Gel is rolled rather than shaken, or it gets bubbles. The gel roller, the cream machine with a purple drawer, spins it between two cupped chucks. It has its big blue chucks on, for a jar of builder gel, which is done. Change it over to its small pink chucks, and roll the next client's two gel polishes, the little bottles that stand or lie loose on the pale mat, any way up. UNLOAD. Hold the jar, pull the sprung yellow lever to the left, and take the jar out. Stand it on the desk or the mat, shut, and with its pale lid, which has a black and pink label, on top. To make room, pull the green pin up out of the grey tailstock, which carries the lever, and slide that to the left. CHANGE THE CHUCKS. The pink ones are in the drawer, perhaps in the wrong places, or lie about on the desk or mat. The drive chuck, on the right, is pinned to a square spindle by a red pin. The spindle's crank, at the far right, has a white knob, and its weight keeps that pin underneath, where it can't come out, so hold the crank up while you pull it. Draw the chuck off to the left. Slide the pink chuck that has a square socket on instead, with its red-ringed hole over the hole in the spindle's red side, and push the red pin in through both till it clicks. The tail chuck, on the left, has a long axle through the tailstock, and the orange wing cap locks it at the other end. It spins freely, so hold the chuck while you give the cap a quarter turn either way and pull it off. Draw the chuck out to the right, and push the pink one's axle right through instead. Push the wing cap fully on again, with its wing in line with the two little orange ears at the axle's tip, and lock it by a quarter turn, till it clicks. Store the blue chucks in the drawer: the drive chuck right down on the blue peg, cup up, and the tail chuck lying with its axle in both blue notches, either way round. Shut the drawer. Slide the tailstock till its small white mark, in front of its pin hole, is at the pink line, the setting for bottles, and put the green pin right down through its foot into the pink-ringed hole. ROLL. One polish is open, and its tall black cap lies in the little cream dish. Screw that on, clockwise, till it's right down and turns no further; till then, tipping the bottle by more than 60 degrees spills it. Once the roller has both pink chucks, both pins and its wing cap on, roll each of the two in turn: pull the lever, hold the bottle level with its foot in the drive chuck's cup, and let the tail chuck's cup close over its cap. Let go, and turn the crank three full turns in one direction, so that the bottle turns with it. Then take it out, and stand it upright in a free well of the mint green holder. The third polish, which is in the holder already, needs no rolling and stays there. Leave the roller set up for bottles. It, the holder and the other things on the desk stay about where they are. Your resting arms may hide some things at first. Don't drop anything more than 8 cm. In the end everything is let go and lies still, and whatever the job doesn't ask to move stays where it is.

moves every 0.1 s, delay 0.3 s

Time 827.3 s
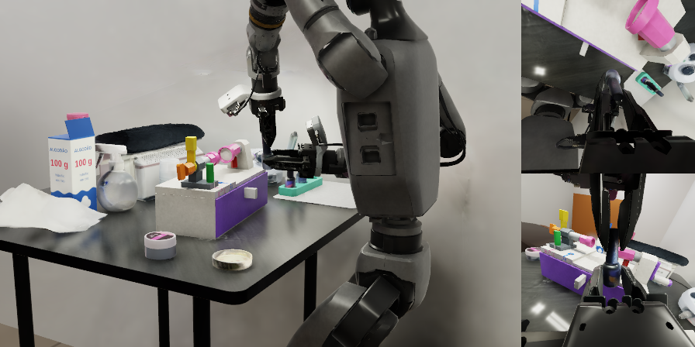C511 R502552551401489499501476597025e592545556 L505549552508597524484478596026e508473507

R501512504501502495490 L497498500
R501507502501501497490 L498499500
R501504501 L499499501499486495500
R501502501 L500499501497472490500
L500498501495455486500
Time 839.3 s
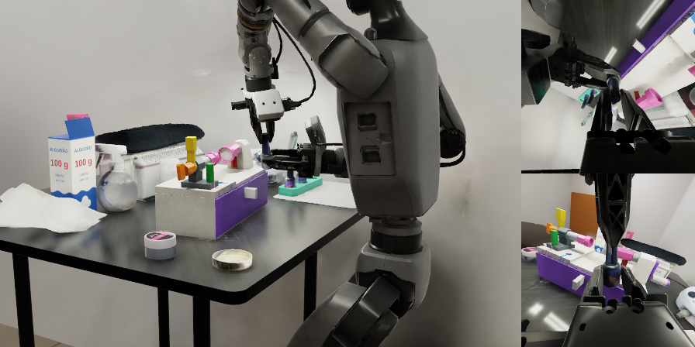C511 R502556553400495502503475597025e592545556 L502548551511595528401513493013e503477504

L500500501501506501490
hold
hold
hold
hold
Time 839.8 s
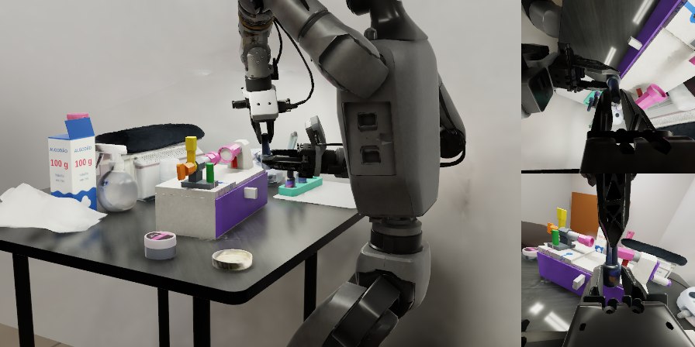C511 R502556553400496502503475597025e592545556 L502548551511596527401513493013e502477504

L500500500502515504490
L500500500504530509490
L500500500505541513490
L501501500505544514490
L500501500503529509490
L500501500501514505490
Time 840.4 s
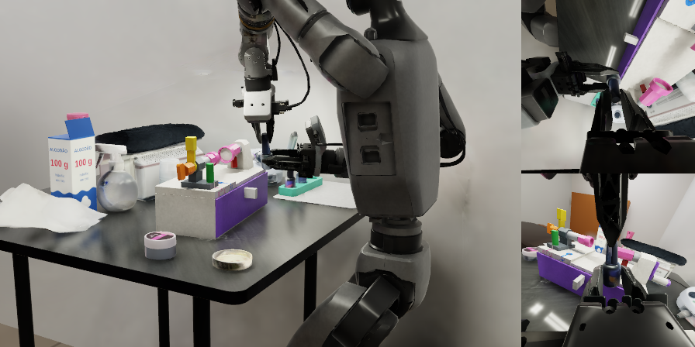C511 R502556553400495502503475597025e592545556 L502548551512595528402506521013e501477503

L501501500500504502490
hold
Le497503499
L501501500500502500518
L501500500500501500518
